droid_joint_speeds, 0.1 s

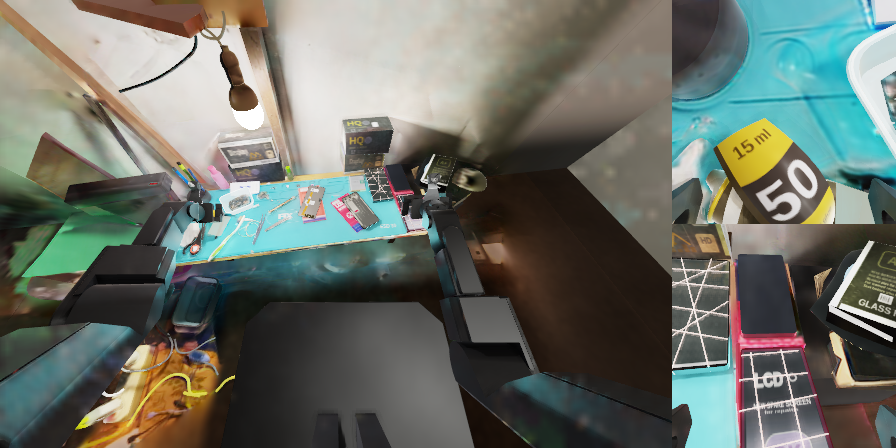R joints -6 8 1 -85 -1 -1 34, 613 -262 122, 85 -8 -53, -1 -99 12, 99. L joints 26 -31 -6 41 21 -12 -39, 613 509 29, 49 15 -86, 10 -99 -12, 90. Torso joints 260. Base. Camera 220 25 634, 50 0 -87, -1 -100 0

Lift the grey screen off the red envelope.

[0.00, 0.00, 0.00, 0.00, 0.00, 0.00, 0.00, 0.01, -0.49, -0.10, 0.18, 0.92, 0.22, 0.10, -0.57, 0.09, 0.000, 0.000, 0.000, -0.01]
